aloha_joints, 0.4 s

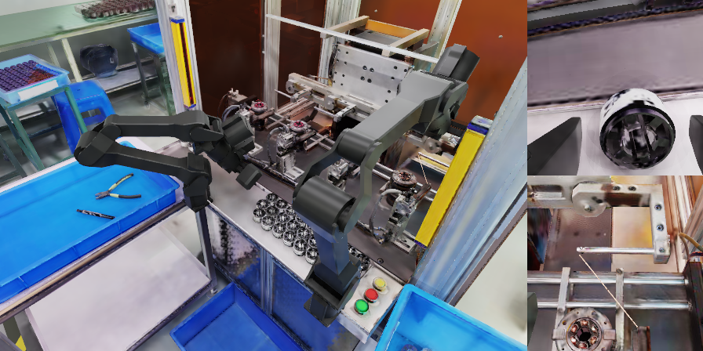R joints 0 70 74 -44 -1 -1, 355 -220 395, 76 2 -65, 2 -100 0, 86. L joints -34 25 18 -54 -15 -25, 144 180 167, 54 -4 -84, -9 -100 -1, 48. Camera -338 -377 785, 54 54 -65, 71 -71 0
[-0.594, 0.429, 0.311, -0.946, -0.270, -0.430, 0.56, 0.000, 1.227, 1.284, -0.767, -0.020, -0.010, 1.00]

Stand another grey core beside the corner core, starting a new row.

[-0.590, 0.389, 0.241, -0.899, -0.267, -0.425, 0.53, 0.000, 1.227, 1.284, -0.767, -0.020, -0.010, 1.00]
